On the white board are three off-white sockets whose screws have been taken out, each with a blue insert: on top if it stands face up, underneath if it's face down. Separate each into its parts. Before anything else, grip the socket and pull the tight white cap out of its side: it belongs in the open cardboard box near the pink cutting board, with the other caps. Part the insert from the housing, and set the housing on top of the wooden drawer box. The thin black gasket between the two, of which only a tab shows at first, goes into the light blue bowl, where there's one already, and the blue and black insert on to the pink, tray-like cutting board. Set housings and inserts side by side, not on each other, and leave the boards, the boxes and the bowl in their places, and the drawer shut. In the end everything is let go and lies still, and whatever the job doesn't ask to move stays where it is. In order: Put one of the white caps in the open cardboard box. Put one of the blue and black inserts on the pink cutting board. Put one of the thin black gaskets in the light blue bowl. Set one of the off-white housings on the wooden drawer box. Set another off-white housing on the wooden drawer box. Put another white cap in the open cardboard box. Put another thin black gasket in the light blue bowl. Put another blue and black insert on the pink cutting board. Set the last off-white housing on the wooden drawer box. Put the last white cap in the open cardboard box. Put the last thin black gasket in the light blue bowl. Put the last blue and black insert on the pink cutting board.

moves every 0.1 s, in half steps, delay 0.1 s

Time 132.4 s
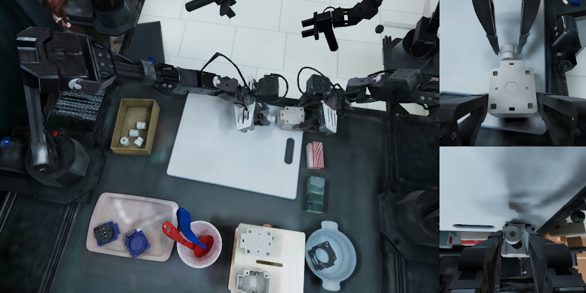C569 R540683344569572494509499600021 L559683342431572507489499401053

R487486510
R491488506
R491488506
R493488505
R493488505
R496492506
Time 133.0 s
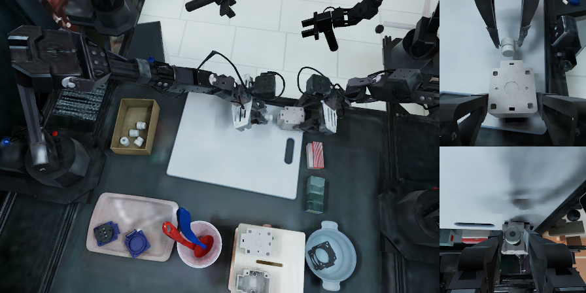C569 R538681345569572494509500600021 L559683342431572507489499401053

R498496505
hold
hold
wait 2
R475498501500502504490
R455494500501504508490
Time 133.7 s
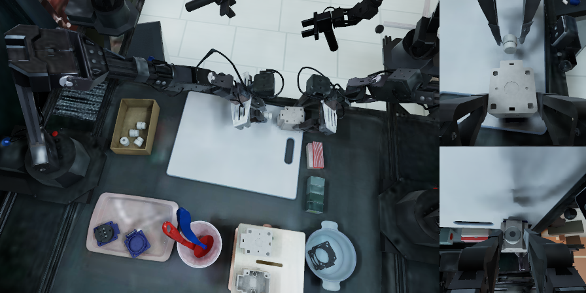C569 R537681345569572495509499600021 L559683342431572507489499401053

R416486505501506513490 L501488502504498500490
R386482506500508517490 L499474503507496502490
R363476507501508519490 L499462503510496503490
R355474508503506518490 L497452503511496506490
R353474502505506519490 L496436501516494509490
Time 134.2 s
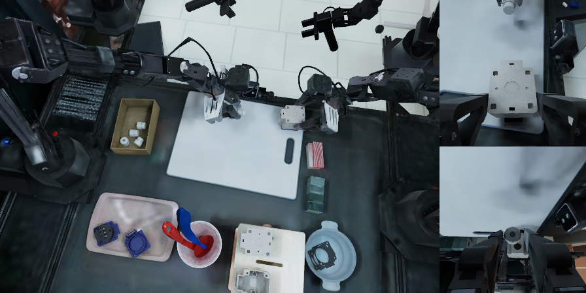C569 R516676347561579492514499599021 L559681342431571508491502400053

R353476502507504519490 L498424501519494510490
R351480503508502520490 L501438487510498503490
R351484503508500520490 L504458473499502498490
R350490501511498522490 L504468440490504491490
R348496502511494523490 L508466422486504486490
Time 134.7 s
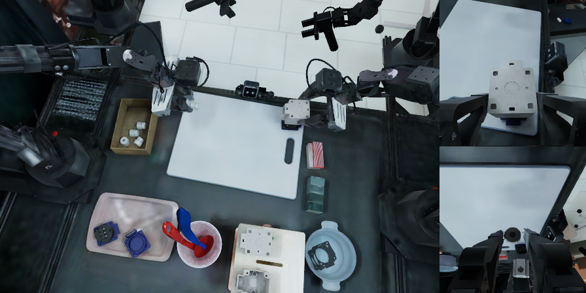C569 R484667348551586497517494598021 L559670339429570510491506401053

R349510504511490528490 L505462408489504483490
R347522504510486531490 L505464403491504482490
R360552504499486541490 L502466400493502483490
R370576502487488550490 L502468402497502482490
R411586498482494546490 L501470403500502485490
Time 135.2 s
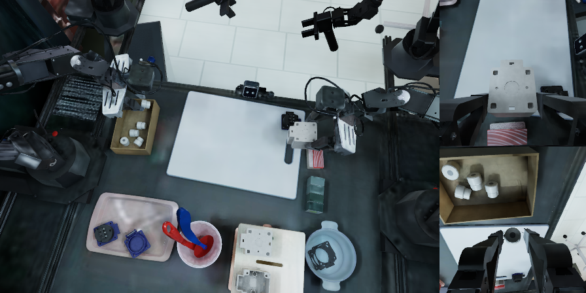C569 R452669349531595507511489599021 L559663319439579505487497401053

R445586496482498535490 L499472406503500486490
R474580495487500520490 L499472406507500491490
R488572496492500512490 L497472405508500493490
R494550496494498507490 L492474404507498497490
R495530493495498504490 L490476405509496501490
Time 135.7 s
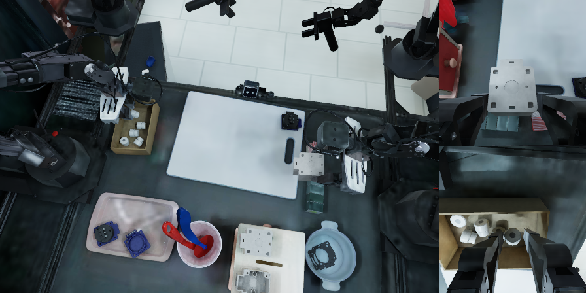C569 R443683349514599501511497599021 L558657297446584507484498401053

R497518493495500504490 L489476407510494505490
R497516493495500504490 L487478406509494507490
R497514493493500505490 L483478408508494510490
R497514493493500505490 L480478407507496512490
R498510494494500502514 L477480408506496515490
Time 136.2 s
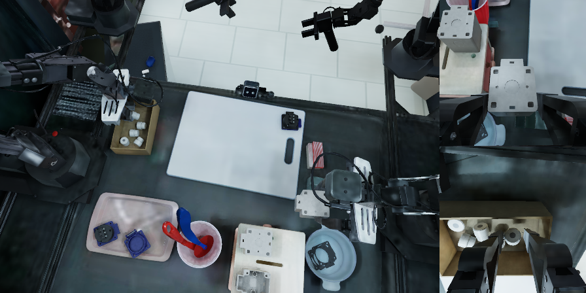C569 R443685349513599500510499599021 L556652274444582509486501401053

R499506498498500501511 L473480405504496516490
R500504500498500501508 L467482405503498518490
L461484406501500519490
R501480497 L454492417501502519490
R503458497 L450496427500504517490
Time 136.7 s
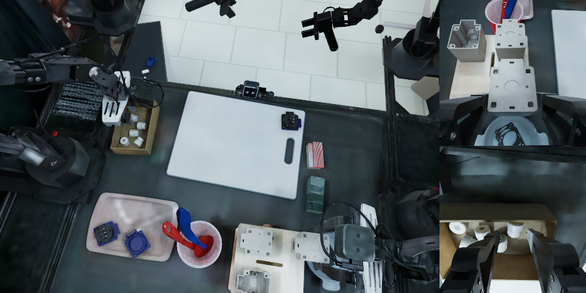C569 R443686348512599498510501599030 L551651253435576509484499401053

R521436498502500499531 L456514455501502513490
R534426499504500499531 L464528475501500508490
R567426495504502499519 L473536491
R592430494 L480542499
R590444493 L488528503
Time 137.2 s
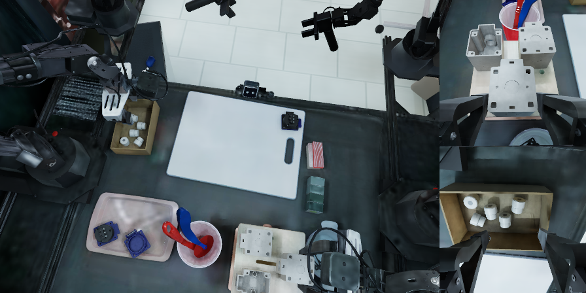C569 R449674347511599498509502600060 L544657245432572510482497402053

R571458496 L491512506
R541474501 L494502507
R523484504 L494498507
R513490506 L497498508
R509492505 L497498508
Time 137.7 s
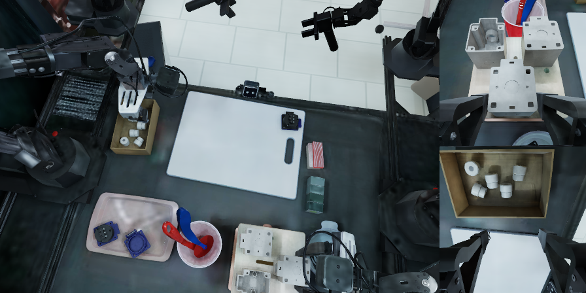C569 R459669345510599498510501599060 L544659245431572510484498401053

R510490505 L497500508
R510490505 L498498505
R508494503
R504496500
hold
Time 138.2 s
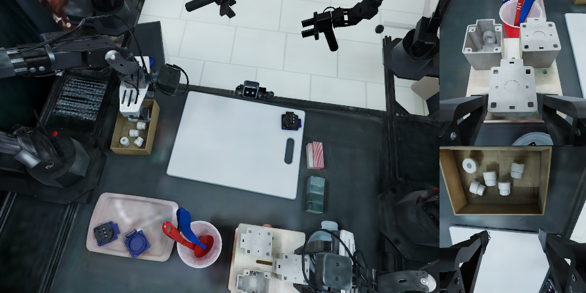C569 R460668346511599498510500599060 L543659245431572510483498401053

hold
hold
hold
L500500500500500500514
L500502500500500500509
L500502500500500500507
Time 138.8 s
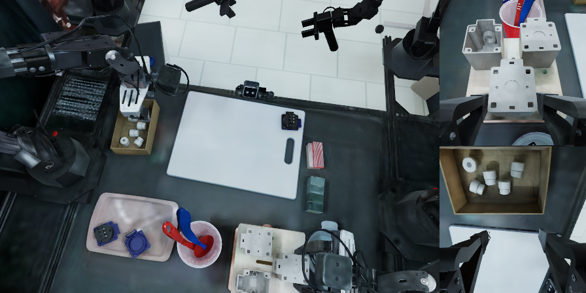C569 R460668346511599499510500599060 L543659245431572511483498401056

hold
L504484500495502504500
L507464497490502508500
L510438498484502515500
L512426497483502517500
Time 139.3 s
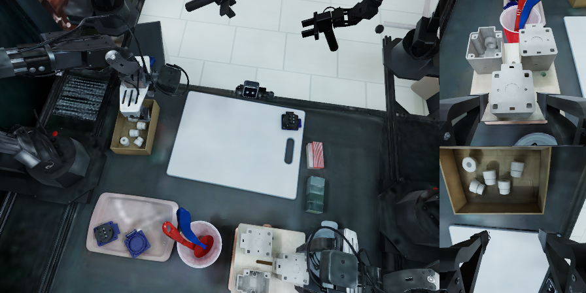C569 R460668346511599499510500599060 L544655245429569509482494402060

L511440513487506511500
L508460531493508505500
L508482581494528496479
L512496622493544488479
L514514651491558482487
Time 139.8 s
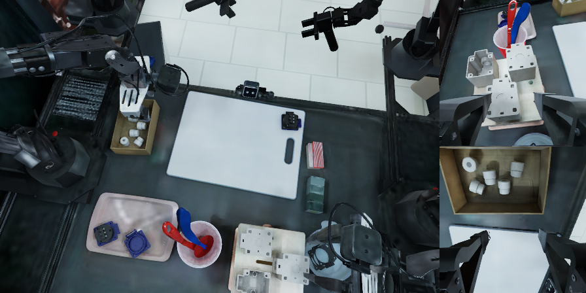C569 R460667346511599499510500599060 L546645254426567511472485405047

L517522657489562478500
L517528657486564475500
L516532655483566472500
L516538655478566472500
L515540653476566473500
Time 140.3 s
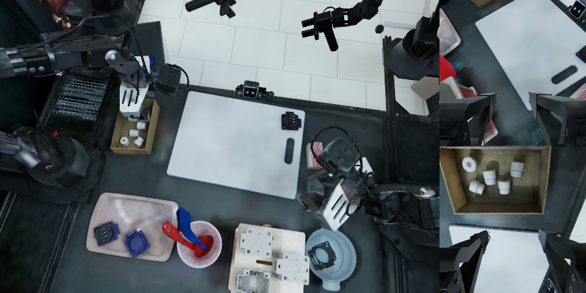C569 R460667346511599499510500599060 L550652289452581535428487432040

L514540651473564476500
L514542649470560479500
L513544648466558485500
L514546649465556488500
L511550648465550494500
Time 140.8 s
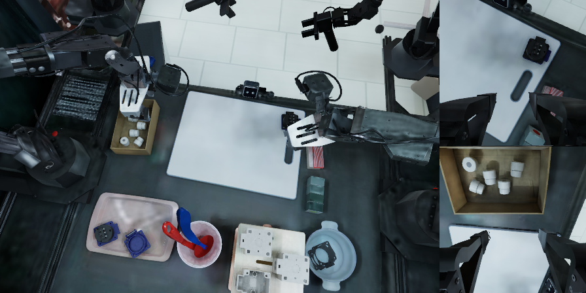C569 R460667346511599499510500599060 L553663323485594531403493476040

L512554646465546499500
L508554630468538502500
L506556614469532504500
L497550570483518505500
L496548534493508505500
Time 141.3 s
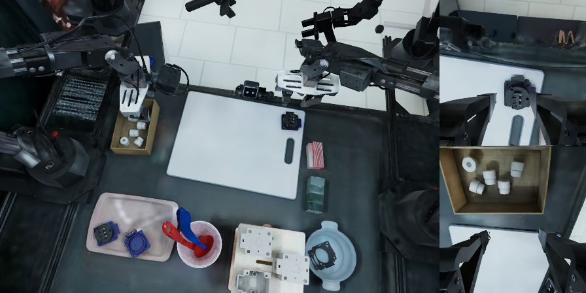C569 R460667346511599499510500599060 L557677352495599509401494510040

L489524511
L490504502
L493494498
L495492498
L495494498
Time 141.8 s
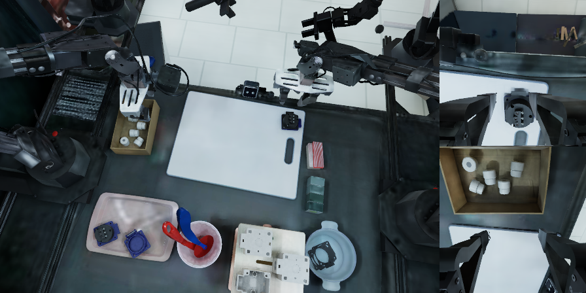C569 R460667346512599499510500599060 L557682355494600508401493512040

L495494498
L497494497
L497494499
L497492499
L497492499
L497492499
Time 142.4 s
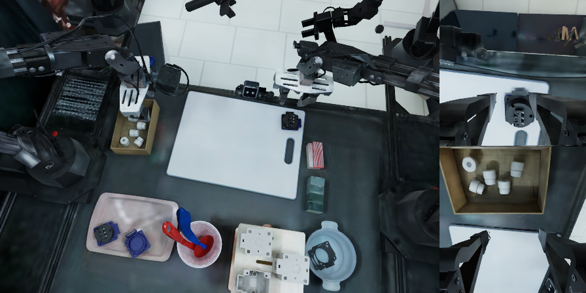C569 R460667346512599499510500599060 L557682355494600507401493512040

L497494499
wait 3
L503514497497500497500
L504530494493500494500
L507544491491500493500
L507552491490500491500
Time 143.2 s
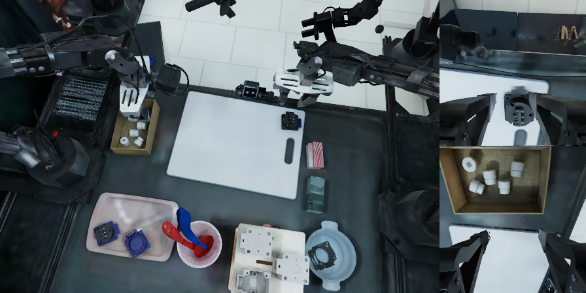C569 R460667346511599499510500599060 L557683354495600506401494512040

L507552491490500491500
L510552492490500491500
L507536495493500494500
L503522497
L502512499
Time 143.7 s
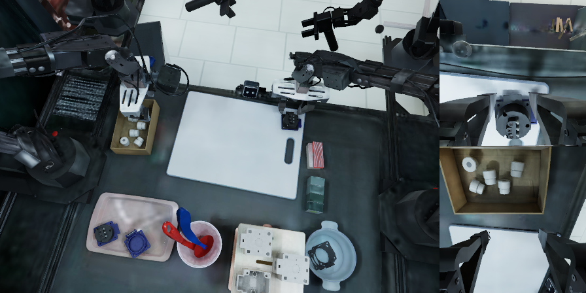C569 R460667346511599499510500599060 L558691352499600500401499512040

L503510501
L501510502
L500510500
L501508502
hold
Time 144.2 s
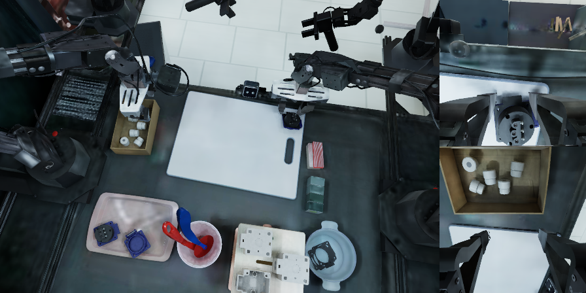C569 R460667346511599499510500599060 L559692352500600500401500512040

L500504500500500500468
L501502502500500500468
L500502500500500500480
L500502500500500500490
L500502500500500500490
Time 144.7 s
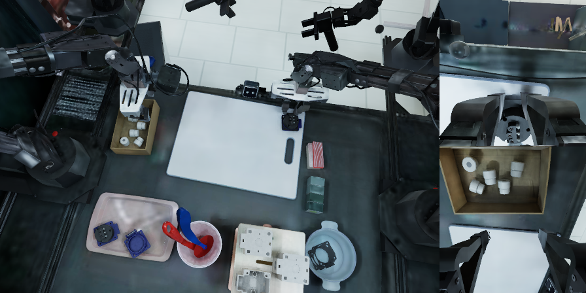C569 R460667346511599499510500599060 L558692352500600500401500511019

L502502499500500500490
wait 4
L499490503501500502490
L499478503503500503490
L497466503504500505490
L496456501507502506490
L498434501509502507490
L501420502510500509490
L500438500507500506490
L501466497
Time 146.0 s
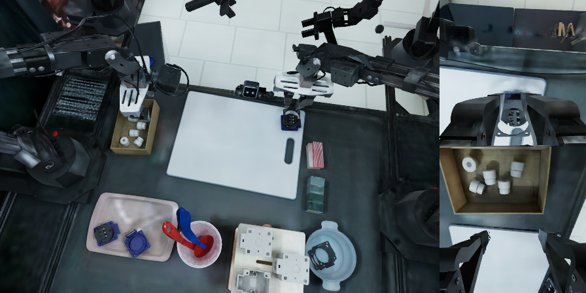C569 R460667346511599499510500599060 L558683353496600504401496511019

L502486499
L502486499
L502486499
L501486502
L500490500
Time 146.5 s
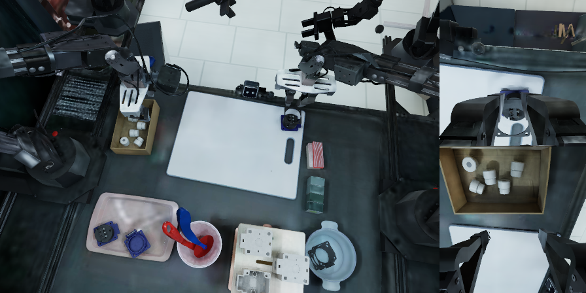C569 R460667346511599499510500599060 L558680353495600505401495511019

L502496499
hold
hold
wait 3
R524500501498502501500 L501478497501502502490
R548500501498506501500 L502456495
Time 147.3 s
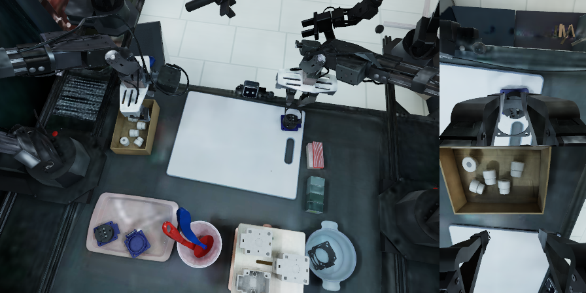C569 R460668346511599499510500599060 L558679353495600505401494511019

R592502500496510501500 L521450451499526503490
R626500498496512501500 L538454410497550503490
R650500495497510499500 L543470374494558502490
R657498496499508496500 L539486354494554500490
R660498497499504492500 L534498347494548502490
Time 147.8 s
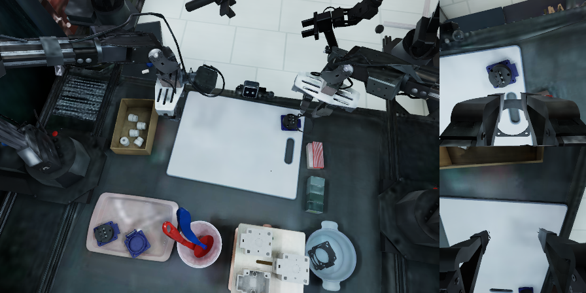C569 R483669346510599496516502599060 L565669337495600506409493541019

R660494497500502489500 L532506348494544502490
R660494497501500487500 L530512346494538502490
R661494495500500485500 L529518345493534503490
R664494496502498482500 L526522343493526505490
R662494496502496482500 L525524346493520505490
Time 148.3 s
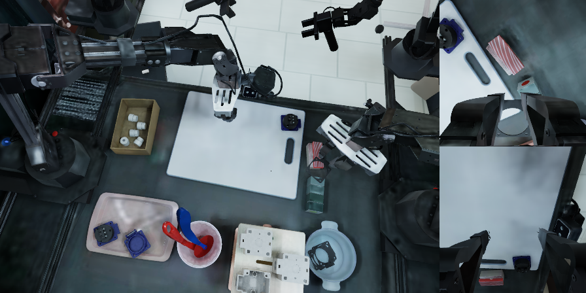C569 R517670346517598496516501599060 L572668304491599505429490570019

R662498496501496480500 L521528346492512501490
R660498497501496476500 L521532346490506497490
R646508499500494478500 L517538347490502491490
R631514500500494478500 L515542348492500486490
R585522497500498485500 L507550370496504480490
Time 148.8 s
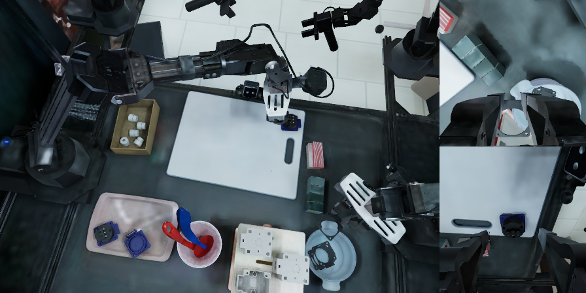C569 R550675346530595497512500599060 L575672271488599500438492578019

R544526498501500491500 L501556392501506474490
R523506498502500493500 L493560438503504481490
R515488500502500493500 L491564471502502488490
R513474499502500493500 L493562492502500493490
R510472498500500494500 L500562500502500493490
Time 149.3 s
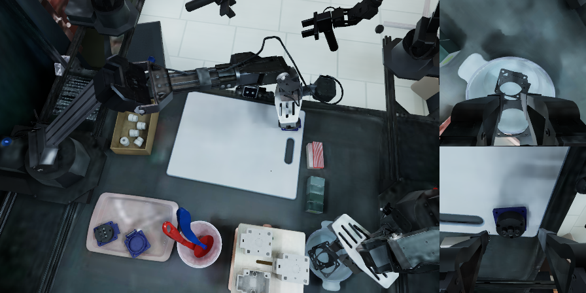C569 R557683345532595497511499599060 L573682254496600499440499580019

R508474499 L505546502502500493490
R508474499 L510530505503502492490
R506476500 L515522505503500492490
R505478502 L513518506503500492490
R504480500 L510516505502500493490
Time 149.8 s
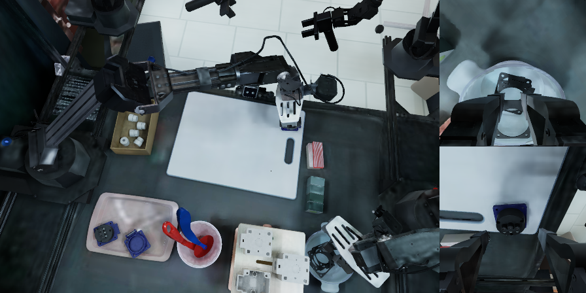C569 R558682345533594497511500599060 L573686254496600499440499580019

R502484499 L510516503502500493490
R502486499 L510512503502502493490
R502490499 L505506502
R500496500 L503502501
hold
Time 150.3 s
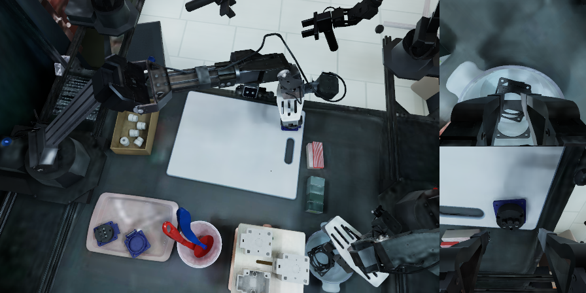C569 R558680345535594497511499599060 L574688254499600500440500580019

hold
hold
hold
R499518498501500502500 L497498499501500502514
R499536496500500504500 L497498499501500502511
R497554497498500507500 L497500499500500500508
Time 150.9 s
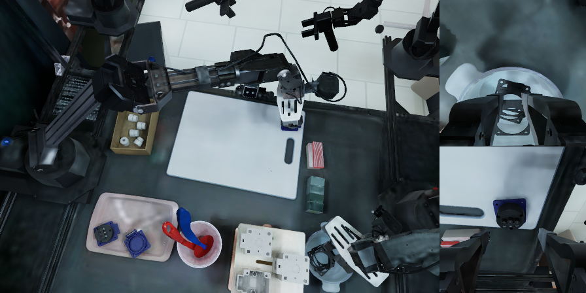C569 R558680345535594497511499599060 L574689254500600500441500580024

R494570496497500510500
R493562498497500510500 L495478498
R496544500498498505500 L491456495
R495530498 L487434494
R496528500 L485422495
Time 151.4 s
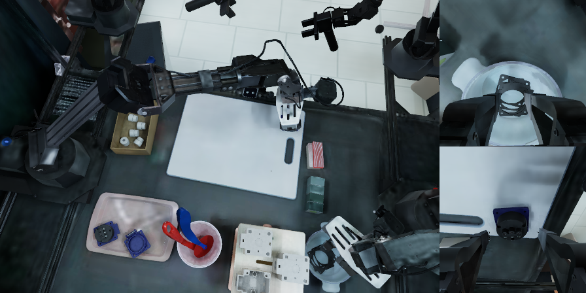C569 R558685345533594496511500599060 L573684254500600500441500580028

R494530500 L500412522499500503533
R492530497498500507500 L515408548499500503533
R491528499498500507500 L519422555500500500520
R496516500 L516438545
R500508500500500500463 L510466524
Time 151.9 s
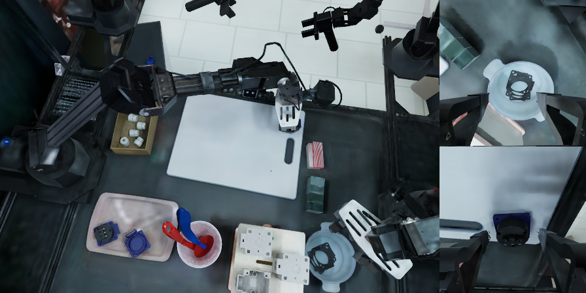C569 R558688345531595496511501599060 L575667260500600500440500580060

R499502503500500500463 L503484512
R499500503500500500476 L499494503
R499502498500500500483 L496498501
R498502501500500500483 L496498501
R500502500500500500483
hold
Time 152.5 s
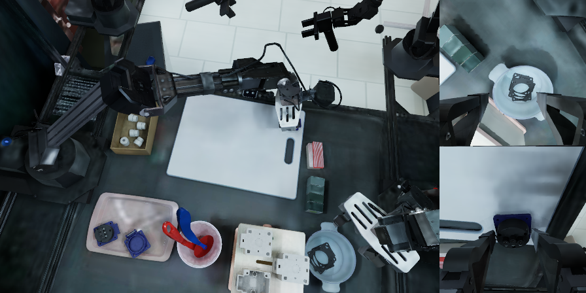C569 R558688345532595496511501599042 L575664262500600500440500580060

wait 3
R497482499
R499460498501500497490
R498434501502502495490
R503406503504500488490
R484414491503506492490
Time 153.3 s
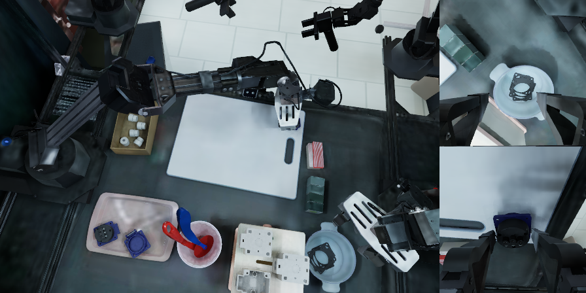C569 R557685344531595496511501599042 L575664262500600500440500580060

R462436485502512499490
R421452469500524506490
R391456453499532509490
R370452444500536506490
R363454440500536504490
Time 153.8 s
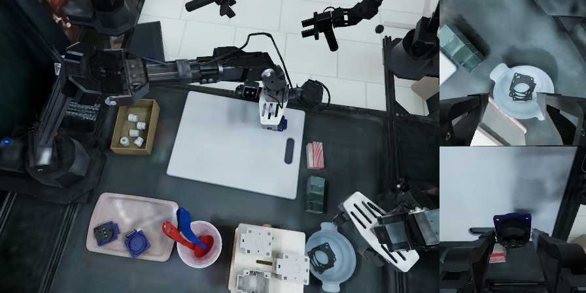C569 R542676339526596491526502597042 L575664262500600500440500580060

R358460435499538503490
R358468433499538503490
R357474432498538501490
R358480429499538498490
R357486427499540496490
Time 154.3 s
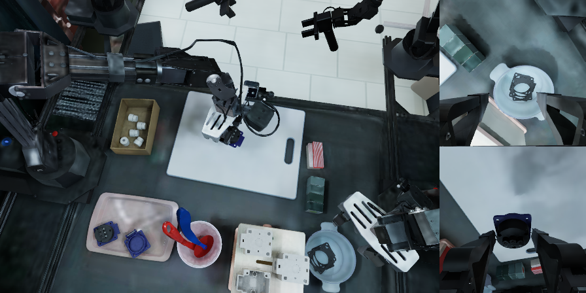C569 R511668325520597484553503585042 L575664262500600500440500580060

R359492426500542494490
R360500424499544492490
R362506421498546490490
R365514413500552489490
R365522409500556489490
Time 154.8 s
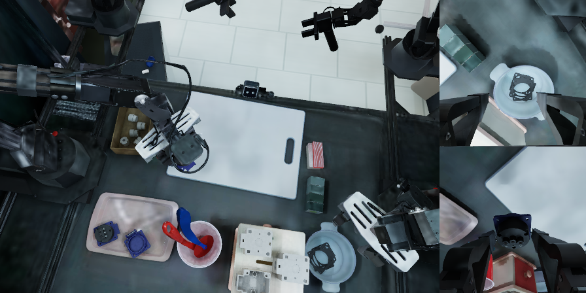C569 R480666308521595477579497561042 L575664262500600500440500580060

R380530397499566492490
R391538392500572494490
R417556397498570507490
R436568407501568519490
R463576439502544523490
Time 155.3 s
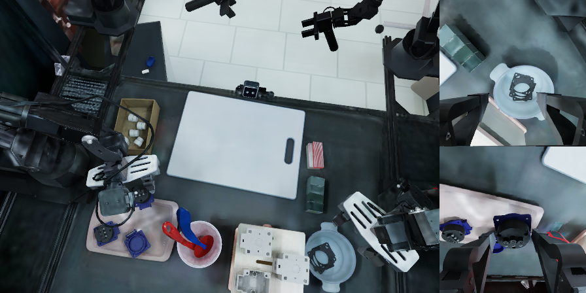C569 R458672286513594468599490513042 L575664262500600500440500580060

R480576467502524521490
R492568486501508514490
R493564494500502511490
R492544497500500506490
R490526497500500506490
